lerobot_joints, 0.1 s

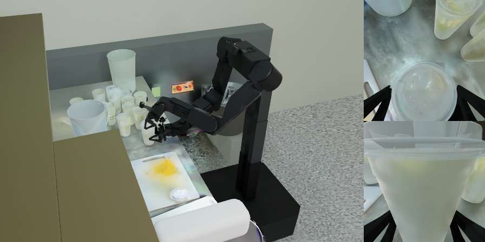R joints -13 2 22 -62 -11 -16 -18, 540 -118 55, 100 4 0, 4 -100 0, 69. L joints 45 7 -56 65 29 25 -65, 543 -117 145, 48 -26 -84, -47 -88 0, 91. Camera 908 1489 1279, -28 -78 -56, -94 34 0
{"right_j1.pos": -12.8, "right_j2.pos": 1.7, "right_j3.pos": 21.7, "right_j4.pos": -61.5, "right_j5.pos": -11.4, "right_j6.pos": -16.1, "right_j7.pos": -17.5, "right_grip.pos": 69, "left_j1.pos": 44.9, "left_j2.pos": 6.9, "left_j3.pos": -55.7, "left_j4.pos": 64.9, "left_j5.pos": 29.3, "left_j6.pos": 24.7, "left_j7.pos": -64.6, "left_grip.pos": 91}

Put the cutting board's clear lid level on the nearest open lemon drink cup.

{"right_j1.pos": -12.8, "right_j2.pos": 1.7, "right_j3.pos": 21.7, "right_j4.pos": -61.5, "right_j5.pos": -11.4, "right_j6.pos": -16.1, "right_j7.pos": -17.5, "right_grip.pos": 65, "left_j1.pos": 44.8, "left_j2.pos": 6.9, "left_j3.pos": -55.7, "left_j4.pos": 64.7, "left_j5.pos": 29.3, "left_j6.pos": 24.6, "left_j7.pos": -64.4, "left_grip.pos": 100}
